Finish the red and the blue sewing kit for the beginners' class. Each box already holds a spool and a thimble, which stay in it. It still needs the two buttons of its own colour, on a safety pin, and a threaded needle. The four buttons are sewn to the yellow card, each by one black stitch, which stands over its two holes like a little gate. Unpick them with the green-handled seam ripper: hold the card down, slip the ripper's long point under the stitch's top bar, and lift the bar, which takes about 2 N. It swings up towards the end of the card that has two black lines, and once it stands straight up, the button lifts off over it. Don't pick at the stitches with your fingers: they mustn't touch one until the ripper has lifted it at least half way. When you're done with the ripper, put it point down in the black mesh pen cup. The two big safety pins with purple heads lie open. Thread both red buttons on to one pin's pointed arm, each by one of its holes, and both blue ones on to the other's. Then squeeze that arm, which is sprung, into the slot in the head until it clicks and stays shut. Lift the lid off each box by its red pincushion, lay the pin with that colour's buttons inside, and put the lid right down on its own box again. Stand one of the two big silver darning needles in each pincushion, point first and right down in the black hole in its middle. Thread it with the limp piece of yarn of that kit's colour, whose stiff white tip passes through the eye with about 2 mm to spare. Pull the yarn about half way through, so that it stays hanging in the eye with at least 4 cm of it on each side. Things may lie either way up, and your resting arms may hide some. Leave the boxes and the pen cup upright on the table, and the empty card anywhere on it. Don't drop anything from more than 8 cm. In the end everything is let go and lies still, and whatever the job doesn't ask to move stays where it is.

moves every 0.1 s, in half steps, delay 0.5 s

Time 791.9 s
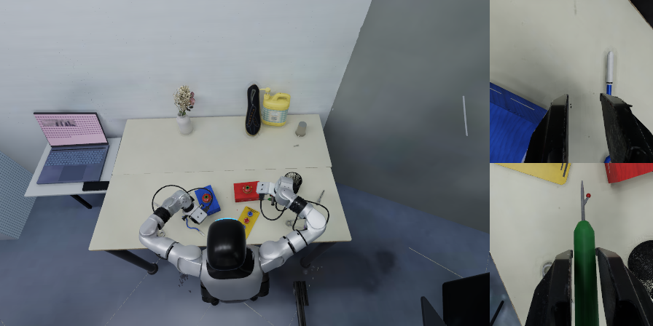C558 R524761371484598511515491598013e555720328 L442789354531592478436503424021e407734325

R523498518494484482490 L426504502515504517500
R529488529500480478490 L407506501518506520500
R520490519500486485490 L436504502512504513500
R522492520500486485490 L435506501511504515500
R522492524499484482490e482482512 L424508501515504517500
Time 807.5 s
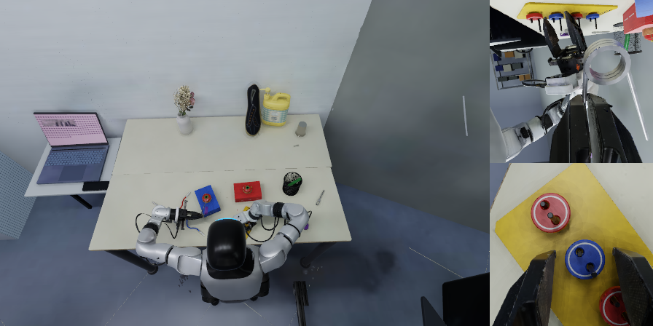C558 R489801351457587476454502589036e544736341 L448777357595531501503487599002e404741318

L517508490505512498499
L520504493508512497499
L520504493508514497499
L520504493510514497499
L514502497507510499499e513494521
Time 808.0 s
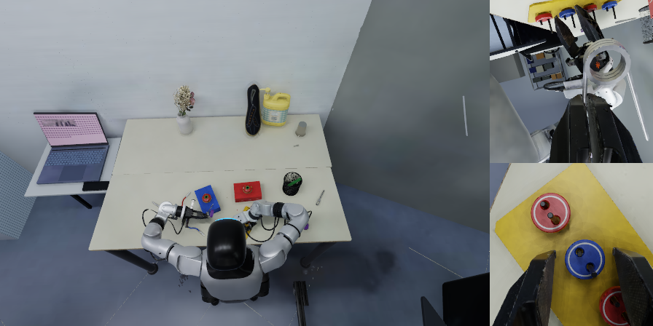C558 R489801351457587476454502589036e544736341 L454778356594531489519475595002e408743323

L507500499504506500499e510490517
L504498500
L502504494
L505500498
L504498500
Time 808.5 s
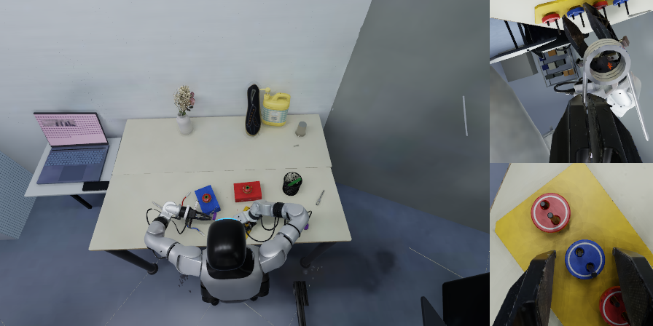C558 R489801351457587476454502589036e544736341 L457779355594531483526471592002e409745326

L504498500
L504498502
hold
hold
hold
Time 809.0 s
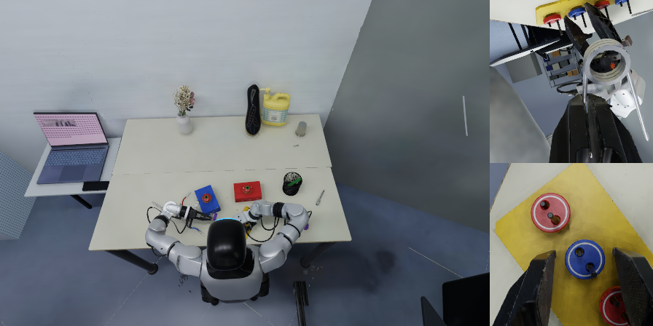C558 R489801351457587476454502589036e544736341 L457779355593531482528470591002e410743328

hold
R500500500500500500464
R500500500500500500464
R500500500500500500476
R500500500500500500477
R500500500500500500477
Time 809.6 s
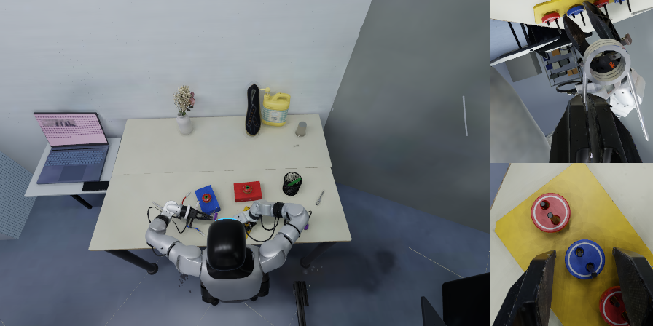C558 R489801351457587476454502589036e544736341 L458779355594530482528470591002e410744328

hold
R500484500
R500466500
R496444498
R493434495498500504490
R470416509497500518490
R450402523495500533490
R432392535495500543490
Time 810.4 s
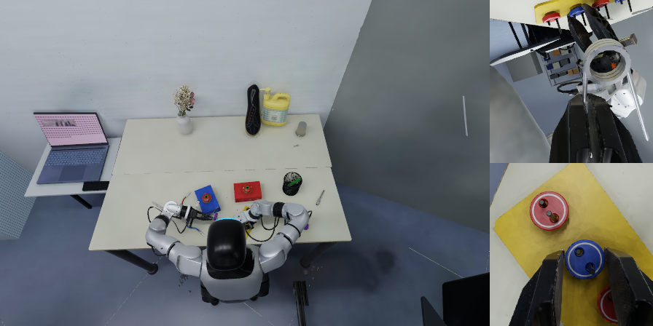C558 R490799352457587477455501589025e545735341 L458779355593530482528470591002e411744328

R430386545496502548490
R427384546496502548490
R429382547496502548490
R455420531497502533490e485508511
R478456517499502519490e494510504
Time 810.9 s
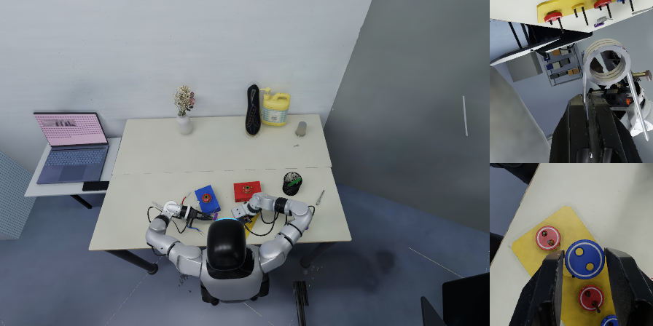C558 R485783354448582476454497589025e546729340 L458779355593530482528470591002e411744328

R493482506501502507490
R496490505
R498494504
R498494504
R497494501
